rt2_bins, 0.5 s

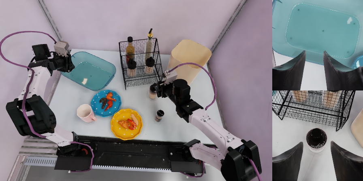R 329 -140 191, 84 41 -35, 45 -89 1, 48. L 431 386 206, 78 -20 -59, -24 -97 1, 31. Camera -114 -8 864, 51 0 -86, 4 -100 2

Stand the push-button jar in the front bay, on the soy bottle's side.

0 127 129 128 127 128 128 108 128 128 128 128 128 128 167
